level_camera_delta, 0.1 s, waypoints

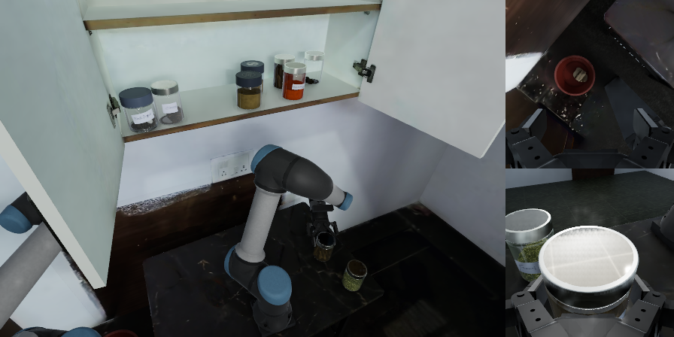R 318 986 734, 6 46 -89, -100 0 -7, 77. L -607 779 602, 0 100 -1, 92 0 -38, 85. Camera 1099, 0 61 79, 100 0 0

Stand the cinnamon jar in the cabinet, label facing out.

R501492501501502499478 L500500500
